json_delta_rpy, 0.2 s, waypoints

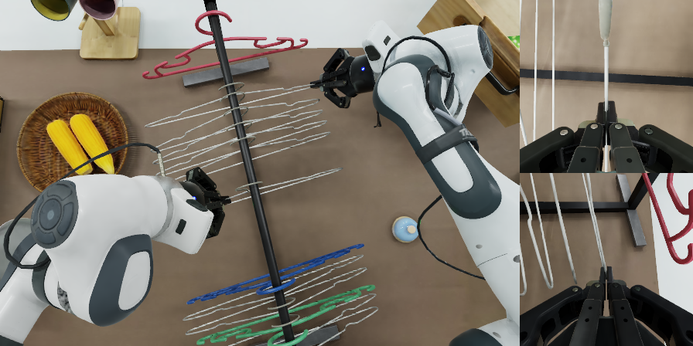R 794 -134 139, 16 65 -74, 97 1 23, 4. L 519 76 217, 10 -41 -90, -96 -26 1, 3. Camera 467 2 874, 16 0 -99, -2 -100 0

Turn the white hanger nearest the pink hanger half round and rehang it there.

{"right": {"position": {"x": -2.5, "y": -3.1, "z": 16.9}, "rotation": {"roll": -0.1, "pitch": 0.6, "yaw": 0.1}, "grip": 0.00}, "left": {"position": {"x": 3.8, "y": -4.9, "z": -12.4}, "rotation": {"roll": -0.1, "pitch": -0.4, "yaw": -1.4}, "grip": 0.00}}
